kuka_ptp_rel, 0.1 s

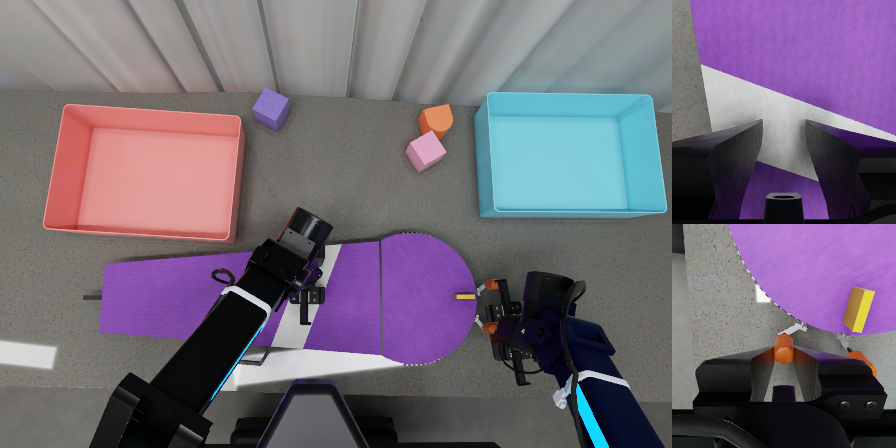R joints -15 98 49 -39 3 68, 257 -316 96, -1 -1 -100, 99 13 -1, 18. L joints -29 125 83 -39 12 -120, 351 6 91, 0 -25 -97, -100 0 0, 31. Camera 307 -1 897, 17 -3 -98, 1 -100 3

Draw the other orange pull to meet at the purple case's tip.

R: PTP_REL {A1 0.16, A2 1.83, A3 2.46, A4 -0.56, A5 0.11, A6 1.19}
R: GRIP(0.0)
L: GRIP(32.0)
